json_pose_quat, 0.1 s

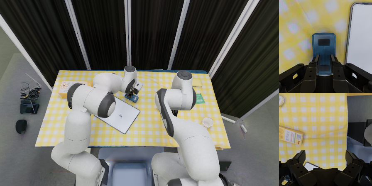R 323 -251 303, -3 -1 -100, -100 1 3, 85. L 558 21 57, 0 0 -100, -90 44 0, 22. Camera -152 -47 1243, 53 0 -85, 4 -100 2
{"right": {"position": [0.323, -0.251, 0.303], "rotation": [0.017, 0.702, -0.711, -0.007], "gripper": 0.085}, "left": {"position": [0.558, 0.021, 0.057], "rotation": [0.001, 0.528, -0.849, 0.000], "gripper": 0.022}}

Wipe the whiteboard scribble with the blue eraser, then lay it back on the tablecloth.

{"left": {"position": [0.560, 0.020, 0.055], "rotation": [0.000, 0.528, -0.849, 0.000], "gripper": 0.063}}
